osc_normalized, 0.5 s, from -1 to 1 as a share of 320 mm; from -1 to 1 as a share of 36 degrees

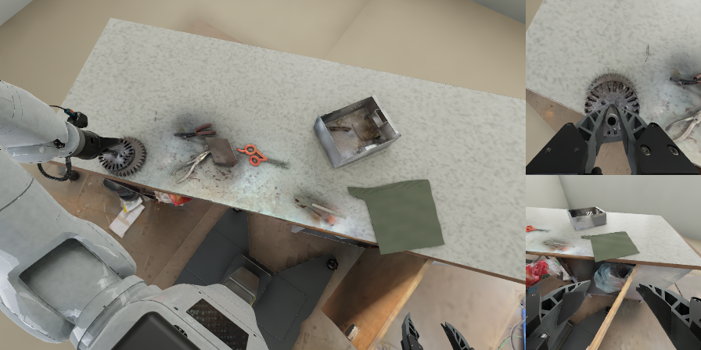R 260 -400 104, 74 32 -59, 42 -91 3, 79. L 142 540 95, 18 18 -97, 70 -71 0, 15. Camera 181 9 757, 23 17 -96, 58 -82 -1

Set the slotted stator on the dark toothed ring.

[0.000, 0.000, 0.000, 0.000, 0.000, 0.000, -1.00, 0.030, 0.039, -0.102, -0.002, -0.001, -0.001, 1.00]
